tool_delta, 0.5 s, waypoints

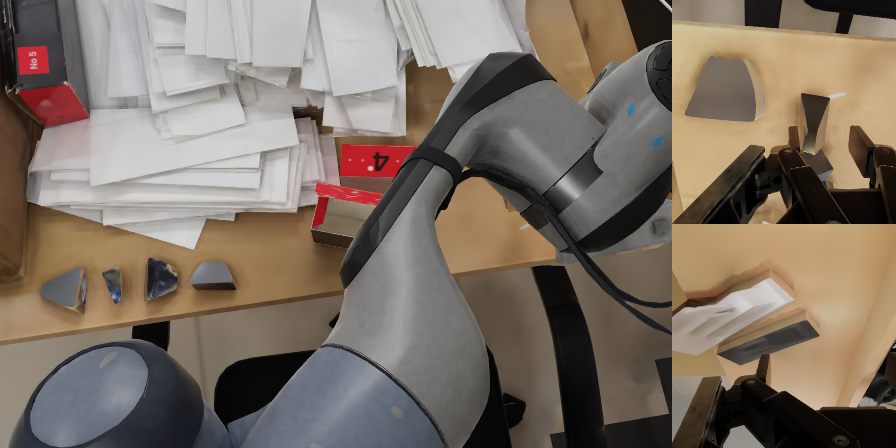R 445 458 410, -6 86 50, -99 2 -15, 87. L 203 829 304, -11 99 10, -97 -8 -24, 43. Camera 861, -4 95 31, 100 5 0

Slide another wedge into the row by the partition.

R500500500500500500499 L498494509501500501499
